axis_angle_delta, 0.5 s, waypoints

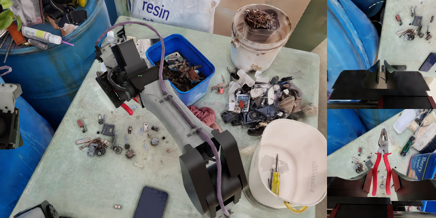R 389 89 155, 43 56 -71, 78 -62 -2, 60. L 190 327 181, 42 0 -91, 0 -100 0, 13. Camera -25 -88 815, 49 5 -87, 11 -99 0

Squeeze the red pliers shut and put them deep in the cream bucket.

right position: -3.2 -6.3 5.1; rotation: -0.10 0.02 -0.99 10.0; gripper: 1.9
left position: 0.0 0.0 0.0; gripper: 1.3
